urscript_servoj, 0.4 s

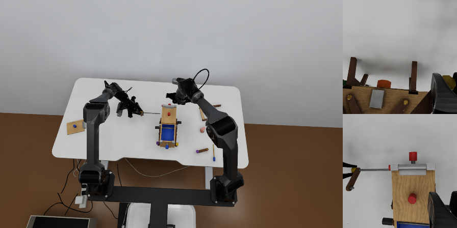R joints 31 117 -101 2 59 32, 419 -54 270, 24 19 -95, -4 -98 -20, 17. L joints -1 145 -105 -39 64 -69, 437 170 92, -6 -60 -80, 100 0 -8, 16. Camera -146 -27 1200, 47 0 -89, 5 -100 2
servoj([0.5379, 2.0503, -1.7549, 0.0397, 1.0298, 0.5535]) # right
rq_move(211) # right
servoj([-0.0088, 2.5336, -1.8351, -0.6794, 1.1158, -1.1968]) # left
rq_move(215) # left

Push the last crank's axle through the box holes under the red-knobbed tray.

servoj([0.5395, 2.0507, -1.7523, 0.0342, 1.0292, 0.5446]) # right
rq_move(208) # right
servoj([-0.0145, 2.5327, -1.8395, -0.6857, 1.1373, -1.2068]) # left
rq_move(255) # left
